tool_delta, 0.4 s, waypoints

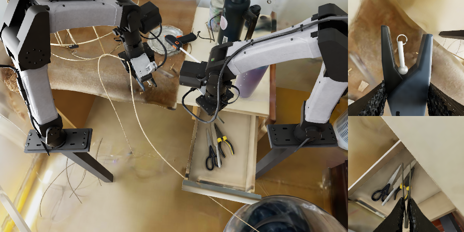R 115 708 364, 6 100 -1, 79 -4 61, 9. L -129 670 497, 6 99 -11, -87 0 -49, 51. Camera 748, -2 90 44, 100 2 0

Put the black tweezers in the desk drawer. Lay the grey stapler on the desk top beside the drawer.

R377457553493498505491 L581381531511504440459
